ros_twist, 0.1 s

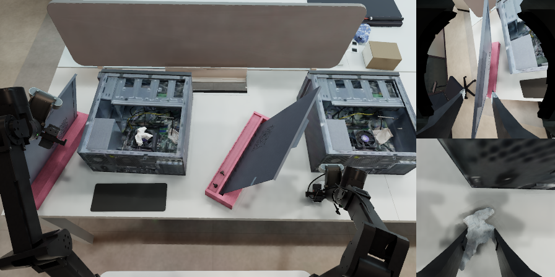R 341 -422 22, 44 1 -90, -2 -100 -2, 44. L 404 460 349, 52 35 -78, -20 -83 -51, 50. Camera -4 -2 999, 50 -1 -86, 0 -100 1

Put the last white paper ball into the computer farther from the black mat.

right_twist: {linear: {x: -0.023, y: -0.034, z: 0.209}, angular: {x: -0.10, y: -0.03, z: 0.01}}
right_gripper: {position: 0.000}
left_twist: {linear: {x: 0.000, y: 0.000, z: 0.000}, angular: {x: 0.00, y: 0.00, z: 0.00}}
left_gripper: {position: 0.050}
